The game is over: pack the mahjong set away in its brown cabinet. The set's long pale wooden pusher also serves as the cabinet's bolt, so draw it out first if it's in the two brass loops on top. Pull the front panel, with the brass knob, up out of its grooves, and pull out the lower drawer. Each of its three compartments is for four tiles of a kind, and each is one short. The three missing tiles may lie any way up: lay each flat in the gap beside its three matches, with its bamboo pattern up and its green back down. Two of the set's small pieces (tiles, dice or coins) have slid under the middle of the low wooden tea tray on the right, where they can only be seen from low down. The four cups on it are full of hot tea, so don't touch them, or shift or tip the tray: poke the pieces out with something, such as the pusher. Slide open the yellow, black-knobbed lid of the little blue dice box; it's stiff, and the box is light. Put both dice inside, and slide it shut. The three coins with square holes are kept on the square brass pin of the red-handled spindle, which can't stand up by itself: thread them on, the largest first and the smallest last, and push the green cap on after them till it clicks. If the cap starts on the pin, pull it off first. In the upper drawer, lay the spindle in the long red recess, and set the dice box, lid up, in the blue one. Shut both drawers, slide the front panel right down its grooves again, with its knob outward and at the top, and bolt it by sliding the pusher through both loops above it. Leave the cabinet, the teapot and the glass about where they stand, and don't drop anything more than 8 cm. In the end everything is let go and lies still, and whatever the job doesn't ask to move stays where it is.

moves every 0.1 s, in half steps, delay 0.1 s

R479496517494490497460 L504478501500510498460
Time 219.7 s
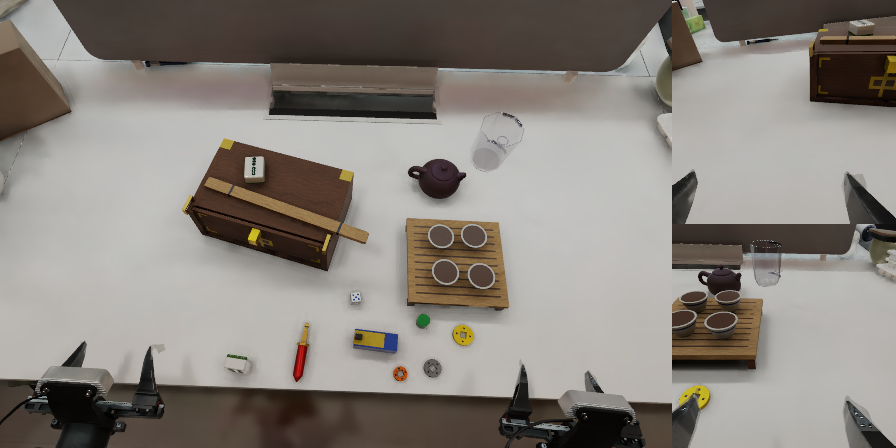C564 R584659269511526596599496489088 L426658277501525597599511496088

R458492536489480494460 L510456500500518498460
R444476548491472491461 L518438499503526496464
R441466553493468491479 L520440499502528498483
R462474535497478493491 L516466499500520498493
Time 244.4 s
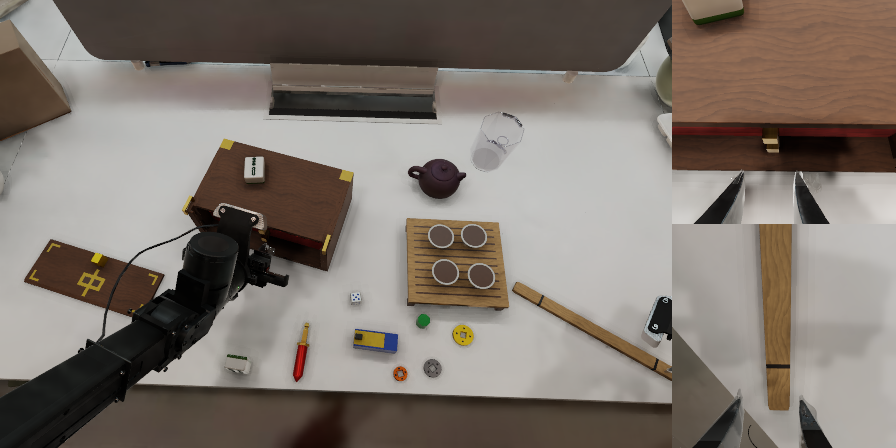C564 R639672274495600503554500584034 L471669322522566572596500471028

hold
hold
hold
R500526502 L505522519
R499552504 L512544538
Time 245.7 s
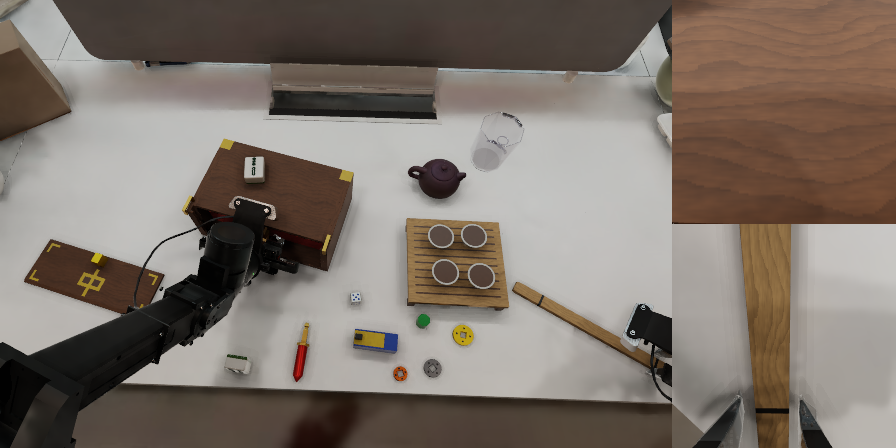C564 R638683274495600504554499584034 L473679330521566572596501471028

R500506500498498502466
R500504500500500502481
R500504500500500502482
R500504500500500502482
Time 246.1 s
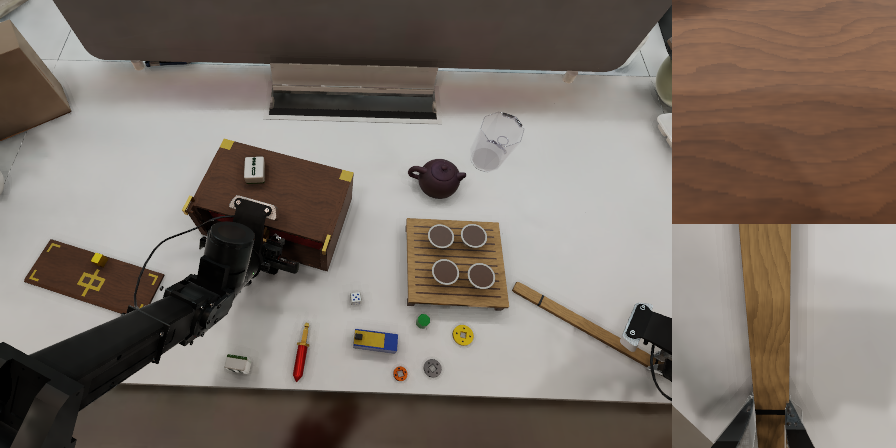C564 R638684274495600503554500584020 L474679330521566572596501471028

R500504500500500502482
L500500500502500500472
L500500500502500500472
L500500500500500500487
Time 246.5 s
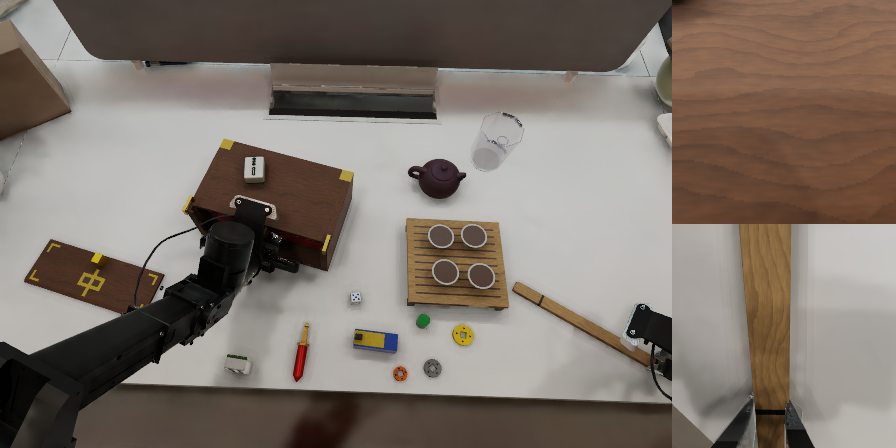C564 R638684274495600503554501584020 L474678331522566572596501471012

L502500498500502500491
L500502498500502500491
L502500498500500500491
R498472502 L502500498
R498442502
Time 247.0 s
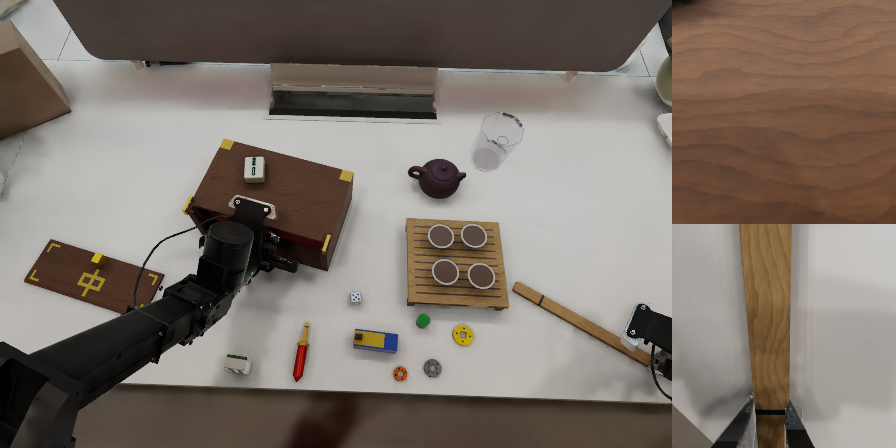C564 R638683274495600503554501584020 L473678331521565572596501471010

R498448500
R496468497 L490502472
R495488495 L481504442
R496490497 L480504434
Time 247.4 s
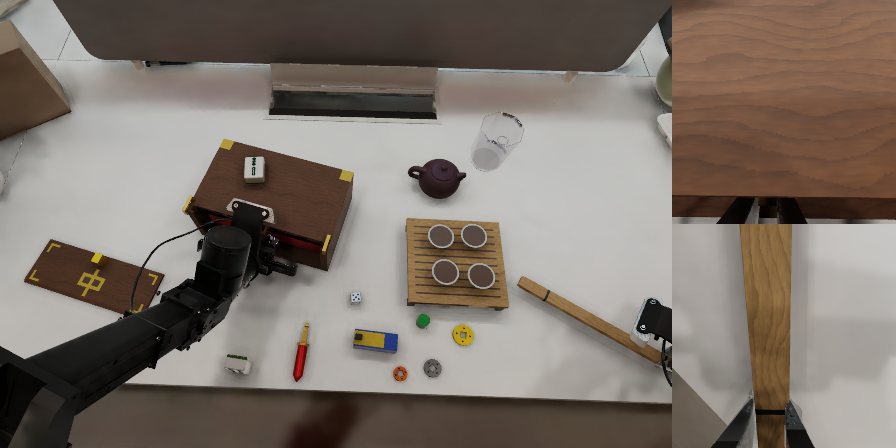C564 R638678275494600503554501584020 L473678329522565573596501471010

R498488498 L480504434
R498488498 L479504430
R498490500 L480504434
R500492500 L480504434
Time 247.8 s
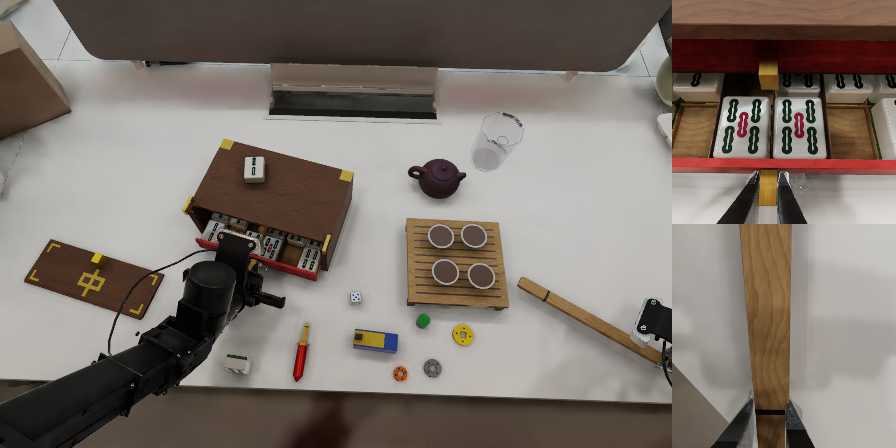C564 R638678275494600503554501584020 L468678315522565573596500471010

R500496500 L477504428
L478504434
L485502453
L491502470
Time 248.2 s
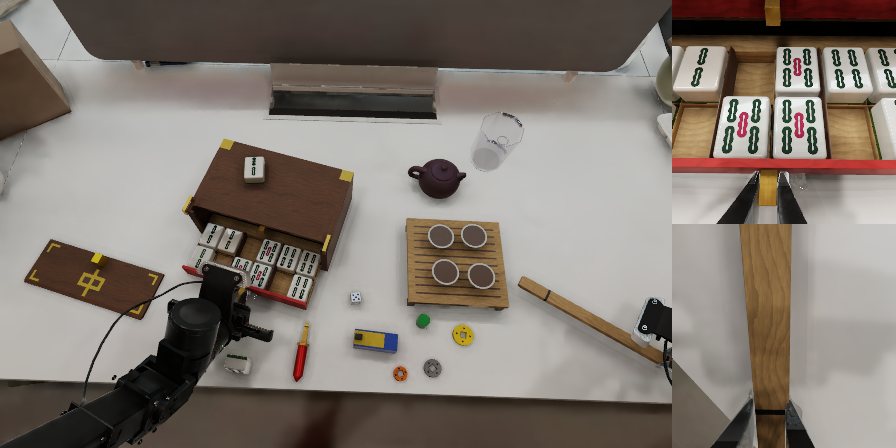C564 R638677275494600503554500584020 L465678302522565573596500471010

L493502481
L496502485
L497502491
L499502496
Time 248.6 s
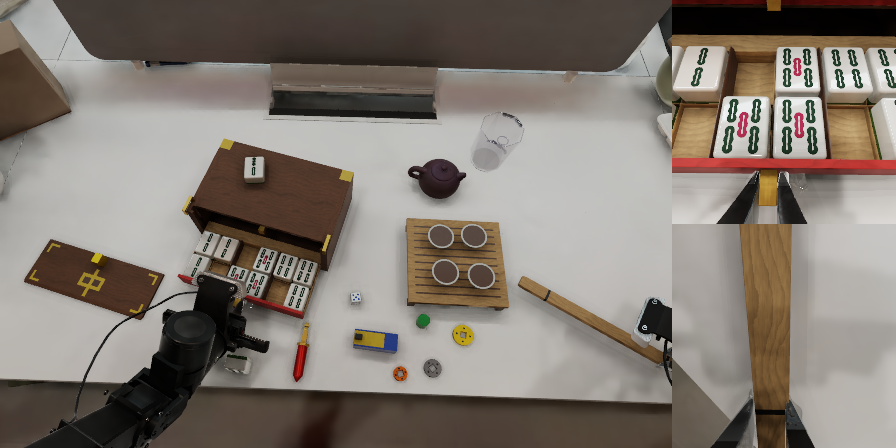C564 R638677275494600503554500584020 L464678299522565573596500471010

L499502496498500500517
L499502496498500500517
L498502498498500502513
hold
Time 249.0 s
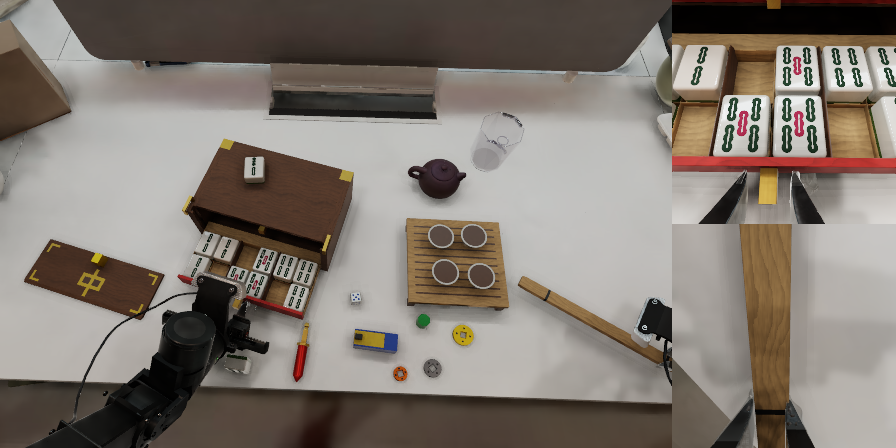C564 R638677275494600503554500584020 L464679299522565573596501471025

hold
hold
hold
L498470489
L493446481498500500500
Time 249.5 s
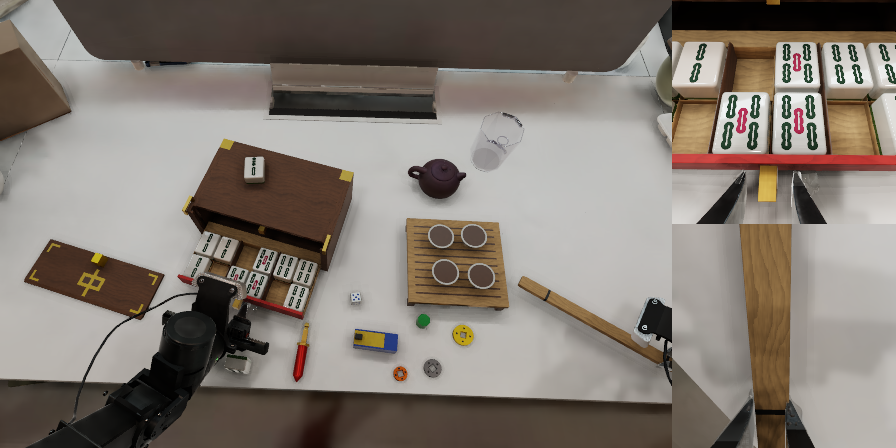C564 R638677275494600503554500584020 L463678298522566572595501470026

L491440478
L491470480493498503500
L492478485491498503500
L493474491493498503500
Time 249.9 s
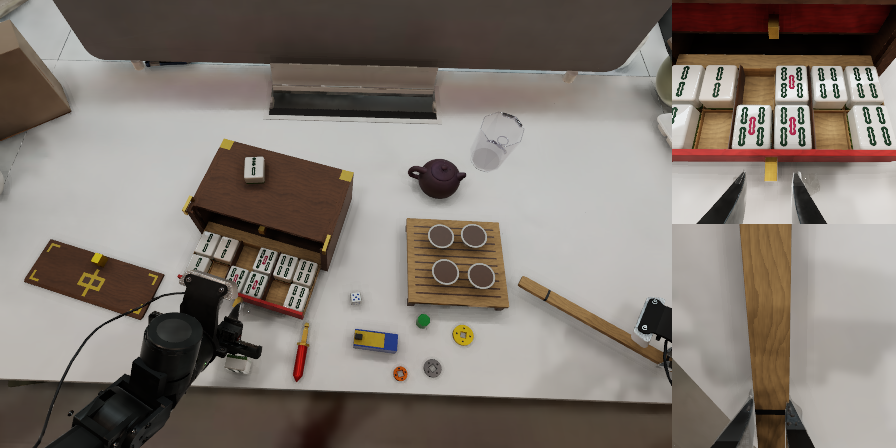C564 R638677275494600503554500584020 L463668295522566572595500470026

L495470493
L495478493496500501500
L495484495
L499486496496500501500
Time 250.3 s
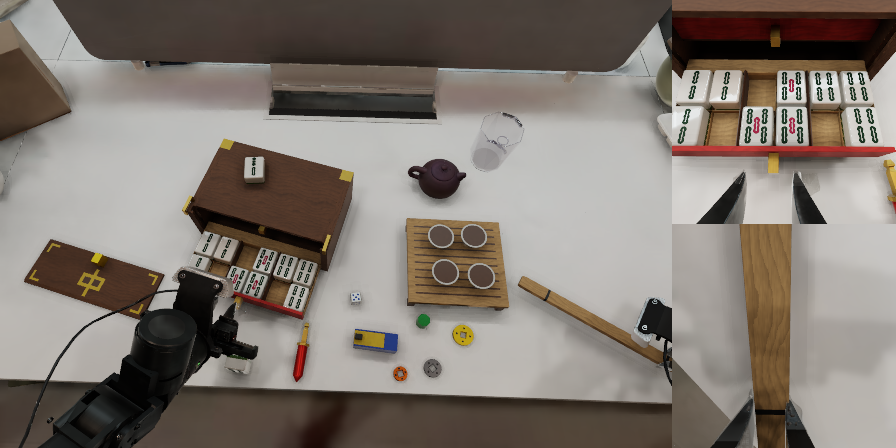C564 R638677275494600503554500584020 L462662294522568570595500470026

L499488496
L499486496
L499486496
L500488498498498502500
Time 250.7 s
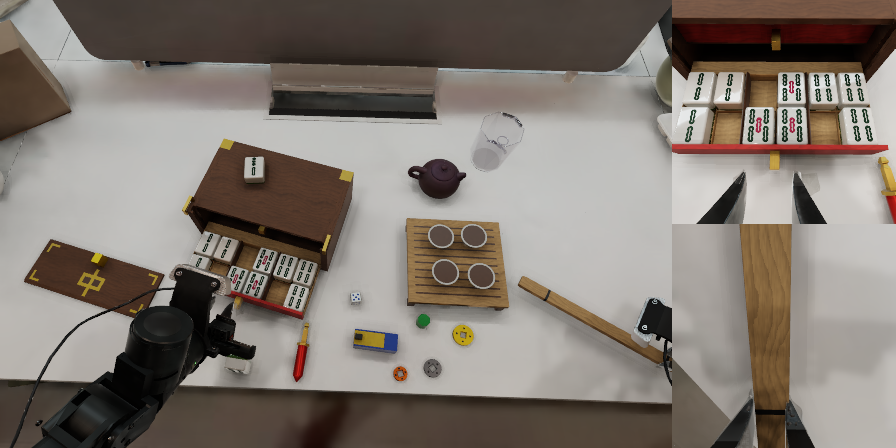C564 R638677275494600503554500584020 L462660293522569569595500470026

L500494500
hold
L496502499
hold
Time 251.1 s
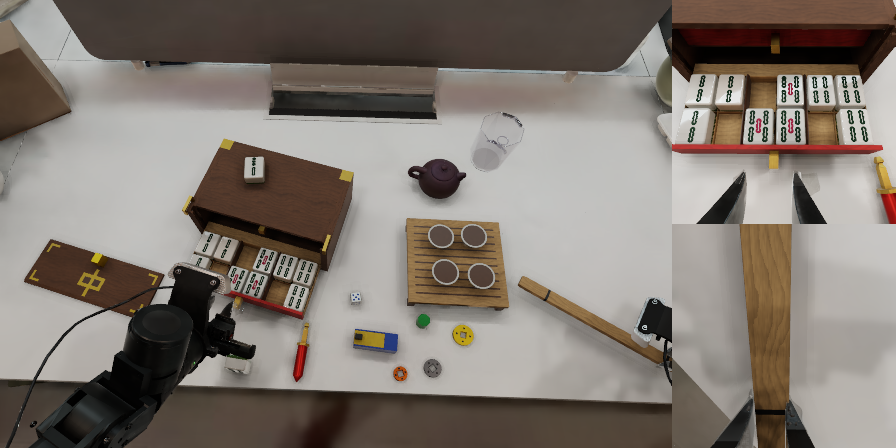C564 R638677275494600503554500584020 L462658293521569569595500470026

hold
hold
hold
hold
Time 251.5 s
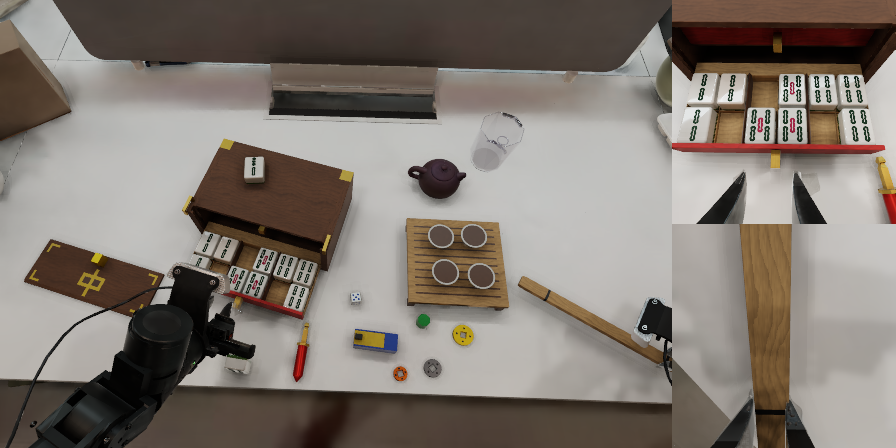C564 R638677275494600503554500584020 L462658293521569569596501471026

R504492513500496500490 L504494529498496500519
R510486526500494498490 L507486558496490499519
R511486534498492500490 L511482573494488499510
R505496521498494502490 L505490545496492499500
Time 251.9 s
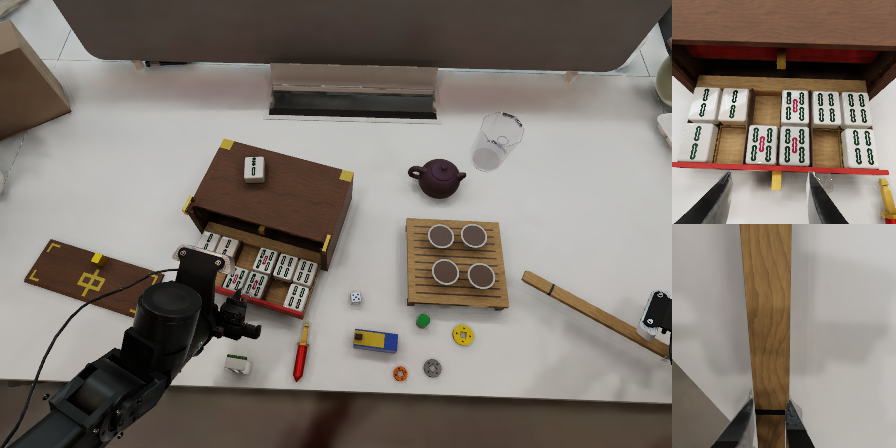C564 R640674278495600504553499585020 L463656300518570569597500474044

R505500517496494501490 L503492543496490501500
R508502526496492501490 L505488556494488501500
R513504534498490500490 L507482570496486501500
R507504521498492500490 L501490543496490499500
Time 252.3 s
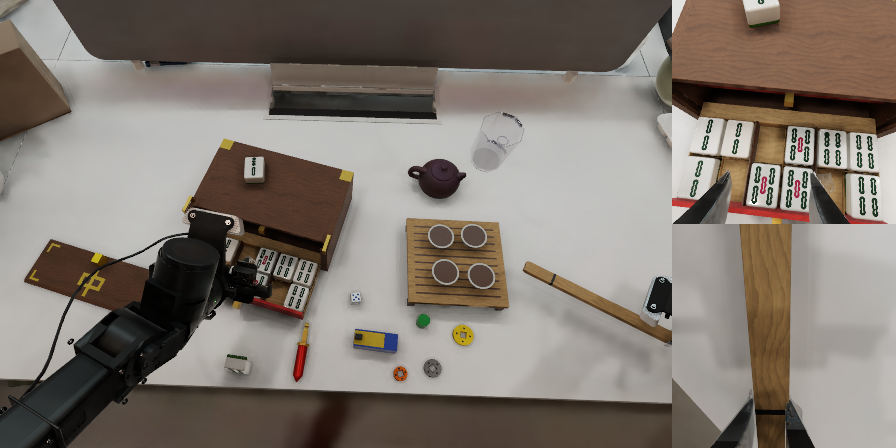C564 R642673283495600503549500587020 L465654312513572568598500481045

R507508519498492500490 L502492541496490501500
R510510528496492499490 L503488555494488501500
R512514536496490499490 L507484570494486501500
R507510521496494499490 L500492540496490501500
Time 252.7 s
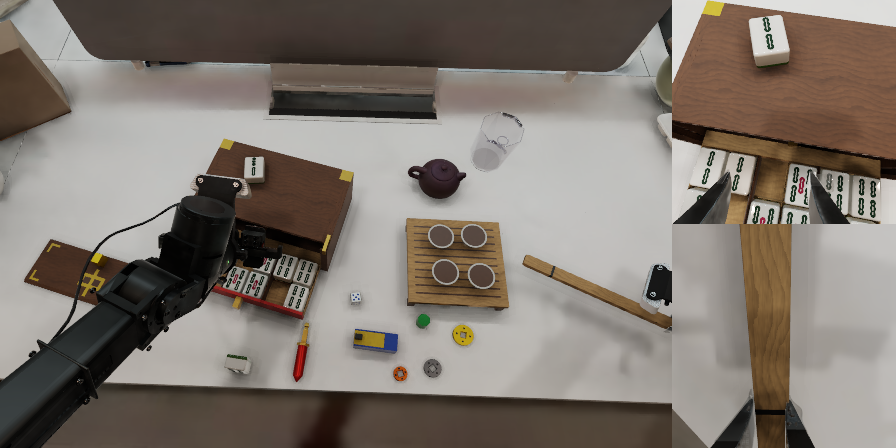C564 R643673289495600503545499589020 L467651323509574567599500488045

R510514516496494499490 L500494538496490501500
R513518522496492497490 L503486555494488501500
R514522528498490498490 L506484566494488499500
R507516519498492500490 L500492540494490501500
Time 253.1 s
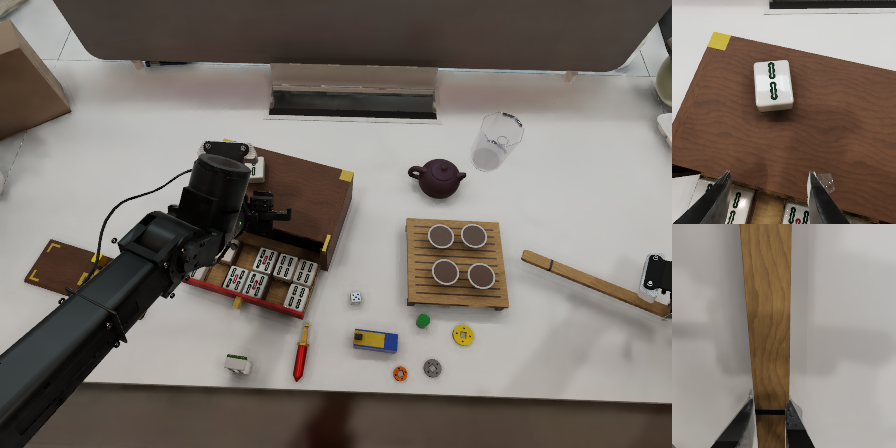C564 R645675294495600503541500591020 L469648334504576565600499494045

R506516515498494500490 L499496530494492501500
R506518513 L499494530496492501500
R504518511496496499490 L499494530498492502500
R503516509 L499496522496494501500
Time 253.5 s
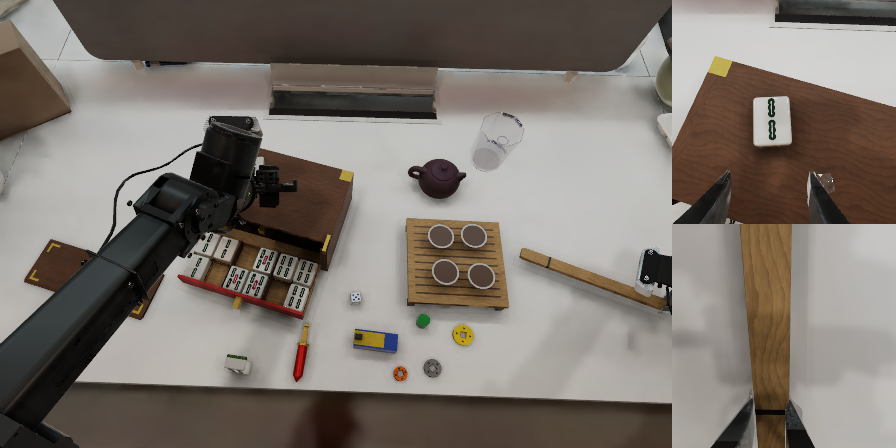C564 R646678298495600503539499592020 L470647341501577564600500499045

R503514507498496500490 L499496518496496501500
R505512505 L498496514498496502500
R503512505498496498490 L496498512
R503512505 L496498512498496500500
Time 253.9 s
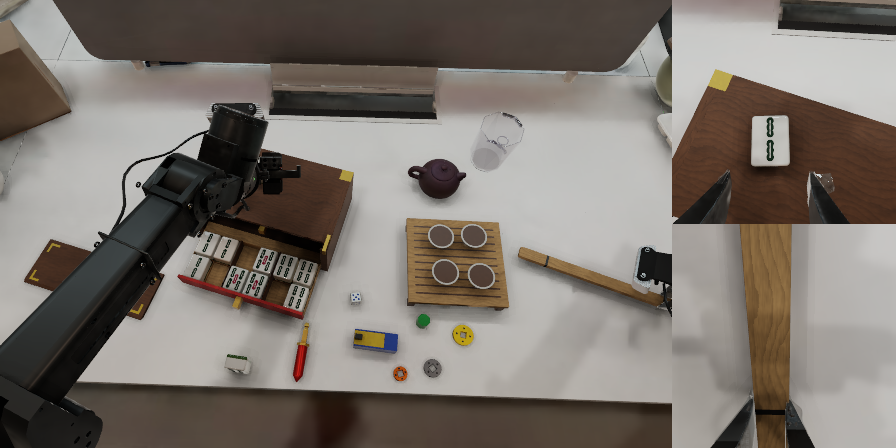C564 R647679299495600503537500593020 L470646345499578563600500502045

R503512505 L498498514
R505512505496496499490 L498496514498496502500
R504510503 L499498506
R500508498
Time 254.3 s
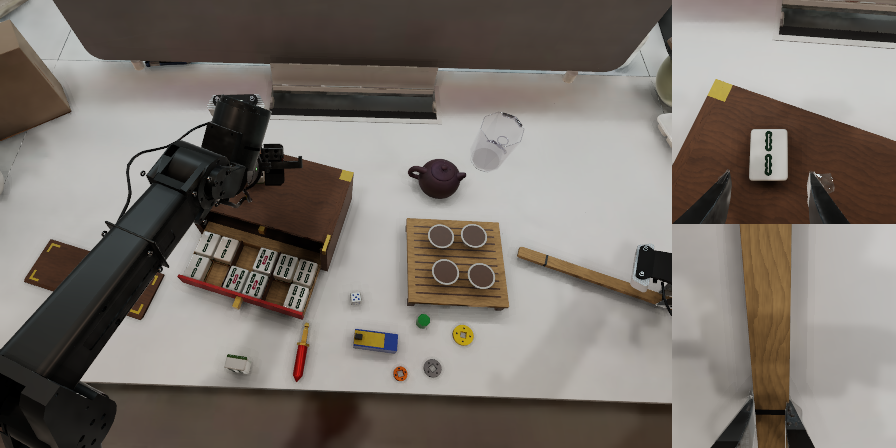C564 R647680301495600502536499593020 L471645348498578562600500504045

R500506498 L496502497
R503506496
R503506496
R502504498
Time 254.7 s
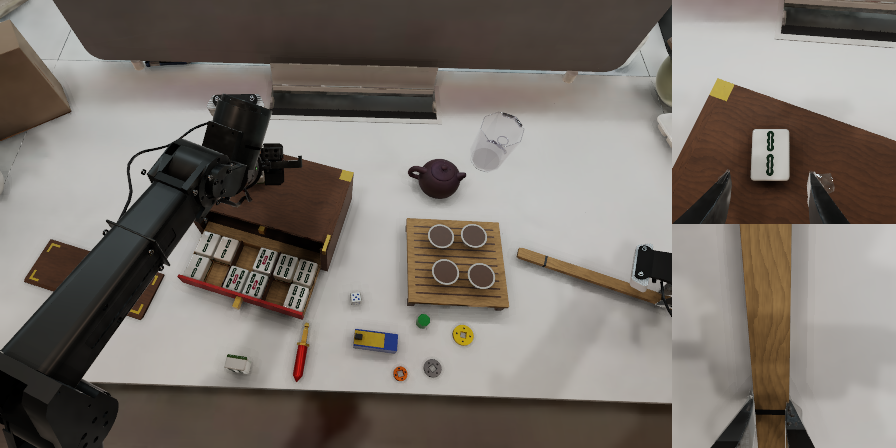C564 R647680301495600502536500593020 L470645348497579562600500504045

hold
hold
hold
hold
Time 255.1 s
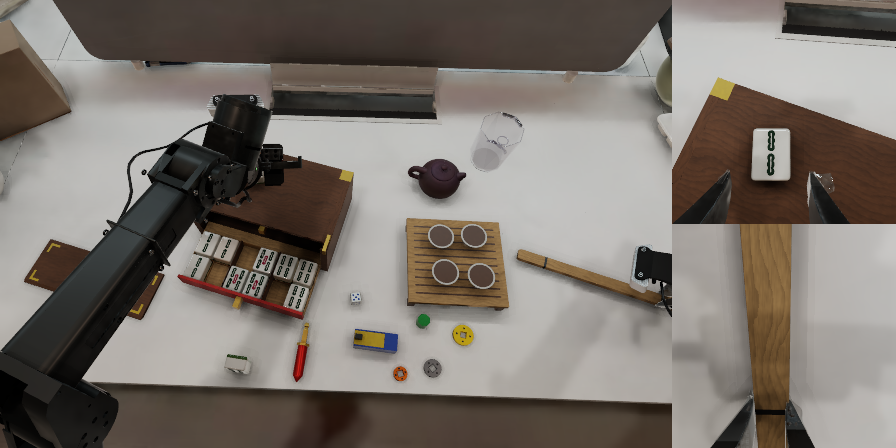C564 R648681301496600501535500594020 L470645348497579561600501504045

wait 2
R472508510 L498524514
R444514522 L496550528
R448508524504502501490 L495550530500498500500
R449496528506502499490 L499536520
R441496527 L504520515
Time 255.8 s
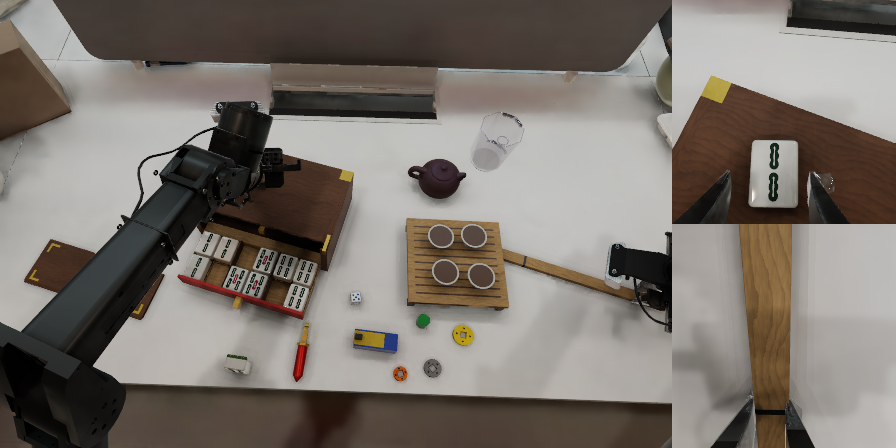C564 R639684303495600500534502594020 L469653351495579561600501506045

R450494522 L504512511
R445494526 L503512507
R439494525 L501510506
R452494521 L501508504
